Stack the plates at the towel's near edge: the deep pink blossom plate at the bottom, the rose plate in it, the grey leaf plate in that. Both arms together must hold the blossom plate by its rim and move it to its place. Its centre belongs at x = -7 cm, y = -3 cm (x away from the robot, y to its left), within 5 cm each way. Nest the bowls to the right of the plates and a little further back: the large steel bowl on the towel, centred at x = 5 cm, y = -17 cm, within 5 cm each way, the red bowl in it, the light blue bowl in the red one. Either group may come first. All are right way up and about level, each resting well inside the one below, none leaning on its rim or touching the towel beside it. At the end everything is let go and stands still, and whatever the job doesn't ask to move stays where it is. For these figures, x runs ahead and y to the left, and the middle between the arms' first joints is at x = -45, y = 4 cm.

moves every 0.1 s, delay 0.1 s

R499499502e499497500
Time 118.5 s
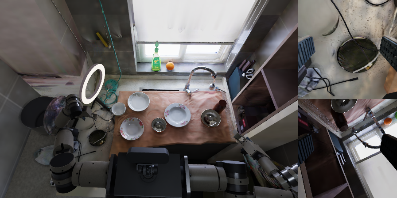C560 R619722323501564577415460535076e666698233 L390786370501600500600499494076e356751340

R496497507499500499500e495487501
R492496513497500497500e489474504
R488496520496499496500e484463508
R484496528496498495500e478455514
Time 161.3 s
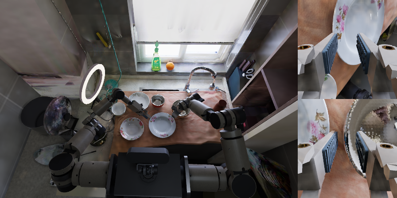C560 R548796386500596528571480568023e580678324 L496794378566569471564428474025e404745351

R500488499
R499485500
R499486500
R499486500
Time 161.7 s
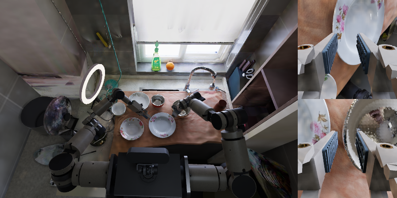C560 R548790385501596528571480568023e581676322 L496794378566569471564428474025e404745351

R499486500
R500488500
R500494500
hold
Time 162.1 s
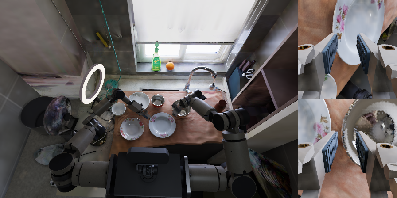C560 R548786385500596528571480568023e581674321 L496794378566569471564428474025e404745351

hold
hold
R489502504500497502500e500504504
R462504516502490507500e499515514
R434506527504485513500e497527524
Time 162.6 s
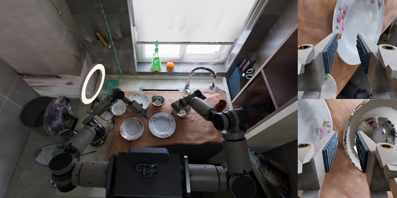C560 R540786389494595529566482573023e581678324 L496794378566569471564428474025e404745351

R421505533506484516500e496537529
R425502534507486516500e495540528
R441500529506490514500e496536521
R466501519503494509500e497524513
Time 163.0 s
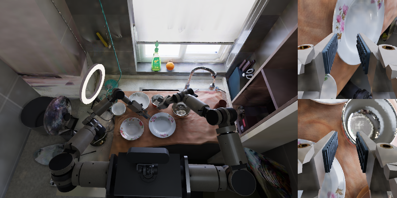C560 R510786404466587535553487584023e580690333 L496794378566569471564428474025e404745351

R488501507501498503500e499510505
R498501501
hold
hold
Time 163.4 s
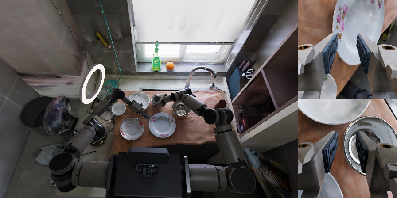C560 R507787406463586535552488584023e579695336 L496794378566569471564428474025e404745351

hold
R500503500500500500509
R500506500500500500509
R501507500500500500506
R501506500
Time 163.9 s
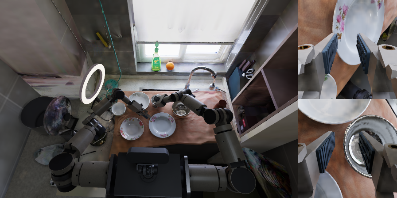C560 R507789406463586535552488584031e579696336 L496794378566569471564428474025e404745351

R501505500
R501505500
R501505501
R500504501
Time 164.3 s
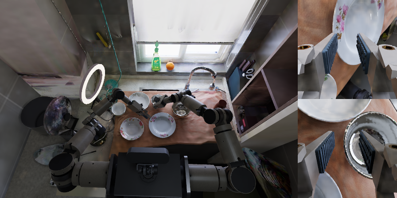C560 R507791406463586535552488584031e580697337 L496794378566569471564428474025e404745351

R500503500
R500503500
R501503500
R501503500
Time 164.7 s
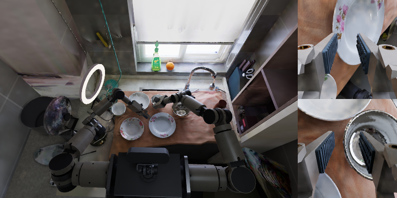C560 R507792406463586535552488584031e580697337 L496794378566569471564428474025e404745351

R500503500
R500503500
R501502500
R501502500
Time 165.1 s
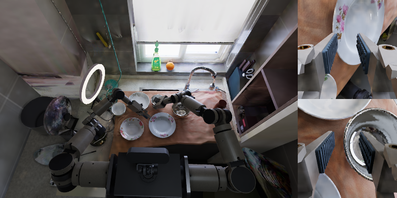C560 R507793406463586535552488584031e580698337 L496794378566569471564428474025e404745351

R500503501
R500503501
R500503500
R501502500
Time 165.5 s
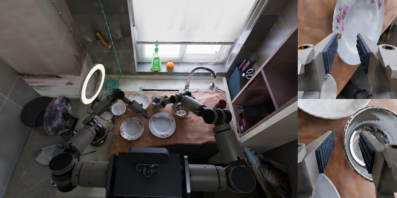C560 R507794407463586535552488584031e580699338 L496794378566569471564428474025e404745351

R501502500
hold
hold
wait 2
R500500500500500500469
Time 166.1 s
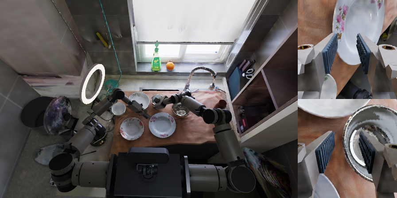C560 R507794407463586535552488584031e580699338 L496794378566569471564428474025e404745351

R500500500500500500469
R500500500500500500479
R500500500500500500495
R500500500500500500495
